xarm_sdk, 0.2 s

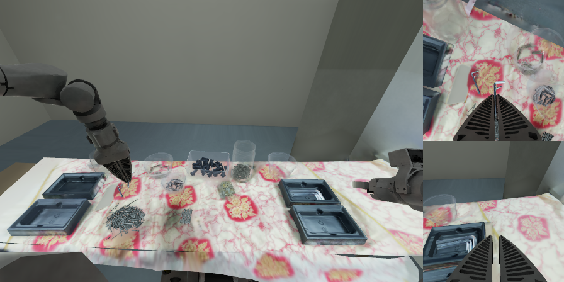R 158 -470 125, 71 -16 -69, -19 -98 3, 12. L 242 342 79, 6 -9 -99, 35 -93 10, 3. Base. Camera -233 26 557, 84 -1 -54, -1 -100 0
right.set_servo_cartesian([158.4, -470.5, 125.1, 177.1, -46.4, -8.9])
right.set_gripper_position(88)
left.set_servo_cartesian([241.6, 341.9, 79.0, 174.2, -1.3, 20.6])
left.set_gripper_position(23)
base.move(0.0, 0.0, 0.0)

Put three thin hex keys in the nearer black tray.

right.set_servo_cartesian([139.0, -512.5, 131.6, 177.9, -48.0, -13.6])
right.set_gripper_position(92)
left.set_servo_cartesian([227.3, 297.3, 95.7, 172.4, -2.4, 13.0])
left.set_gripper_position(0)
base.move(-0.1, 0.0, 0.0)
